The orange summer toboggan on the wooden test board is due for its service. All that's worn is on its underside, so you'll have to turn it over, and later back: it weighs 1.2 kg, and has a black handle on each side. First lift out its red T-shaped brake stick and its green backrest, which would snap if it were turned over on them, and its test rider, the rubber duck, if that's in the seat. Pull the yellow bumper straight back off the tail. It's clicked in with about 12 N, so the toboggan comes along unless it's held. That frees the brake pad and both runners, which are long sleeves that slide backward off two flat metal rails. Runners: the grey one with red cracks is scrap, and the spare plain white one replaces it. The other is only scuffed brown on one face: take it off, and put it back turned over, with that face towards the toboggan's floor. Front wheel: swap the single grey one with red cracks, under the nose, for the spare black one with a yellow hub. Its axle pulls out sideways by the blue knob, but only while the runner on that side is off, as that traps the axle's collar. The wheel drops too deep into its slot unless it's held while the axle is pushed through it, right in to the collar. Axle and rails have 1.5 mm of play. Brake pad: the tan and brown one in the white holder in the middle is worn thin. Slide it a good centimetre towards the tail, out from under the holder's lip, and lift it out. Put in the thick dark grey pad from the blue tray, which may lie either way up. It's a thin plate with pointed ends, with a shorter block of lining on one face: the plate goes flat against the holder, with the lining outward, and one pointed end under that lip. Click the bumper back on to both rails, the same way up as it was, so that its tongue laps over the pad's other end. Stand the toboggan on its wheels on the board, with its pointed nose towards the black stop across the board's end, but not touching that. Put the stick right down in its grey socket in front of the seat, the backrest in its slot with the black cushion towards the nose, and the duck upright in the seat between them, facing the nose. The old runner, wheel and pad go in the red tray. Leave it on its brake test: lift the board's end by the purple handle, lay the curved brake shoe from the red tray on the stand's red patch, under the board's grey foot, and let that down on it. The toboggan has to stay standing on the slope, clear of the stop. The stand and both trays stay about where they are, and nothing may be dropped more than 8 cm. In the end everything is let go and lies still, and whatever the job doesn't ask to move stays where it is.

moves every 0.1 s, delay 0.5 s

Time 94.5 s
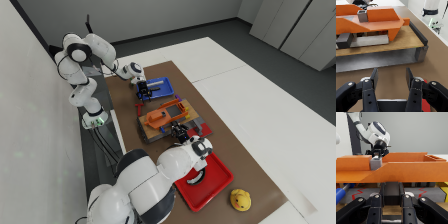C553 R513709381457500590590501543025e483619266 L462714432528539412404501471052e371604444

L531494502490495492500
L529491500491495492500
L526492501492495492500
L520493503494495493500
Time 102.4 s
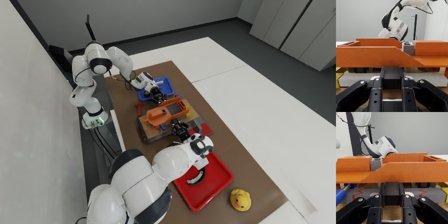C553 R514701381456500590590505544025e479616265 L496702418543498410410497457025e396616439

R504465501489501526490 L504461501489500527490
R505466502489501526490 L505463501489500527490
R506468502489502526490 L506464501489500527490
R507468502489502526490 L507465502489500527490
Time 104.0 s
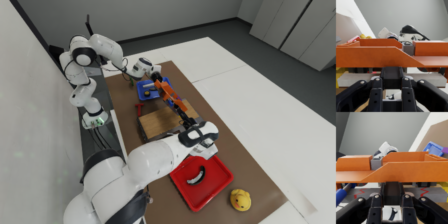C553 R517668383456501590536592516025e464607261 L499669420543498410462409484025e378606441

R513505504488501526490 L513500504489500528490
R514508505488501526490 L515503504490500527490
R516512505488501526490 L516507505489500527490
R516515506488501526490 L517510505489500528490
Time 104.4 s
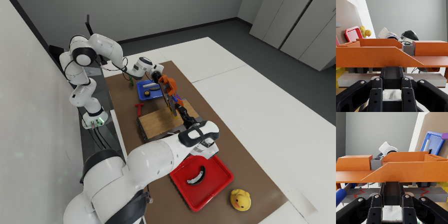C553 R518667384456501590515599506025e464607261 L500668421542498409482402494025e378606441

R517518506488501526490 L517514506489500528490
R517520506488501525490 L517516506489500527490
R516522506488501525490 L517518506488500527490
R516523507487501525490 L517520506488500527490
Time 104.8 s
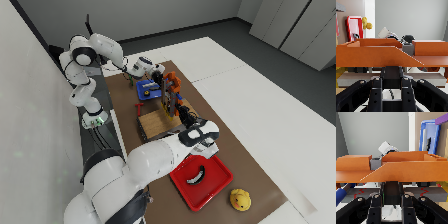C553 R519667384456501590490599494025e465607262 L500668421542498409508400505025e378606441

R517523507487501525490 L518521506487500527490
R517523507486501525490 L518522507487500527490
R517523507486501525490 L518521507487500527490
R517522507486501525490 L518520506487500527490
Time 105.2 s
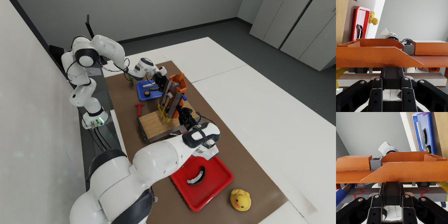C553 R520672385457499590465592484025e468609262 L502672421542500409532407515025e381608441

R516521507487500525490 L517519506487499527490
R516520507487500525490 L517518506487499527490
R516521507487500525490 L517519506487499527490
R516522507487500525490 L517521506487500527490
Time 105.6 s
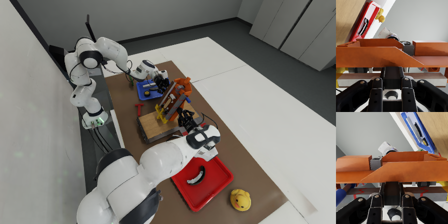C553 R521679385457499590441576473025e473612264 L503678422542500409557422526025e386610441

R516524507486500524490 L517522506487500527490
R515525506486500524490 L517524506487500527490
R515527506486500524490 L517526506486500527490
R515529506487500525490 L517527506486500527490
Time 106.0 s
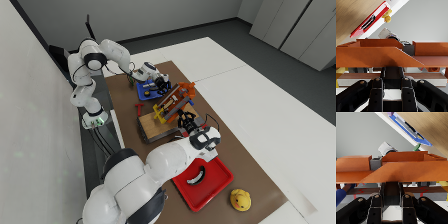C553 R523684386457499590424555465025e476614265 L505684423542500409574442534025e391613441

R513522506490500518490 L515520506490500520490
R512522506491500516490 L514519506490500518490
R512519505492500515490 L514517505491500517490
R511518505492500515490 L513516505491500517490
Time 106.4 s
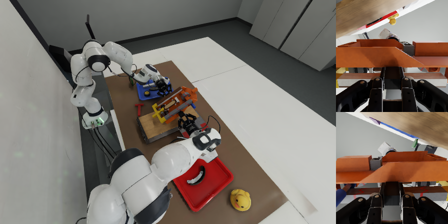C553 R524689387457499590415533460025e480617266 L506689424542500409585463539025e394615442

R510514504494500511490 L512512504493500513490
R510513504496500507490 L512511504494499509490
R509512504497500503490 L511511503496499506490
R509513503 L511511503496499504490
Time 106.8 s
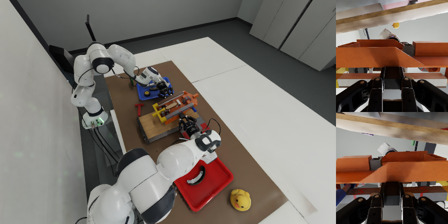C553 R526696387457500590410512458025e483620267 L508695424542500409590484541025e399618442

R509513504 L511512504497499504490
R509514504 L511512504497499503490
R509512504 L511510504497499503490
R508510504 L510508504497499502490
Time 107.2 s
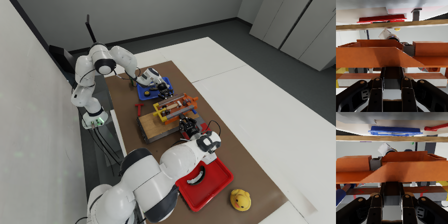C553 R526699388457499590410501457025e485622268 L508699424541501409591495541025e401620443

R508507503 L510505503497499502490
R508505503 L510503503497499502490
R508504503 L510502503498499502490
R508504503 L510502503498499502490
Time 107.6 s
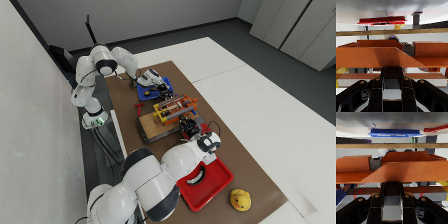C553 R527702388457500590410500457025e486623268 L509702424541501409591496541025e402622443

R507505503 L510502503498499502490
R507505503 L509503503498499502490
R506505502 L509503502498500502490
R505505502 L508503502498500502490
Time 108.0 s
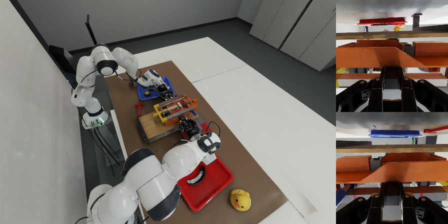C553 R527703388457500590410499457025e487624269 L509702425541501409591497541025e403622443

R504504501 L507502501498500502490
R504504501 L506501501498500502490
R503503501 L506501501498500502490
R503503501 L505501501498500502490
R503503501 L505501501498499502490
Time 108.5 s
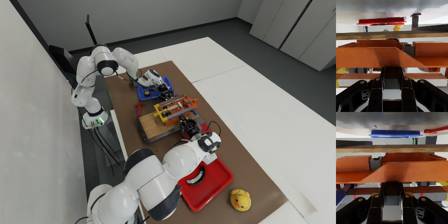C553 R528703388457500590410500457025e488625269 L510703425542501409591497542025e403623443

R502503501 L504500501498499502490
R502503501 L504500501498499502490
R502503501 L504500501498499502490
R502503501 L504500501498499502490
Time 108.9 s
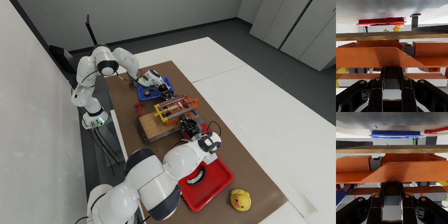C553 R528703388457500590410500457025e488625269 L510703425541500409591497541025e404623443

R502503501 L504500501498499502490
R502502501 L504500501498499502490
R502502501 L504499501498499502490
R501501501 L504498501
L503498501
L503498501
L503498501
R500505500 L503501501
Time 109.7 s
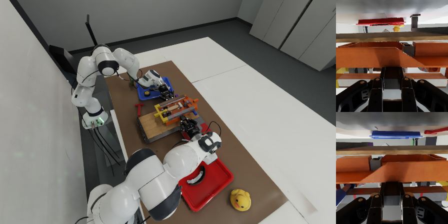C553 R528704388457500590410499457025e488625269 L510704425542500409591497542025e404624444

R500509500 L503505501
R500511500 L503508501
R500513500 L503510501
R500512501 L503508501
R500511501 L503508501
R500510501 L503507501
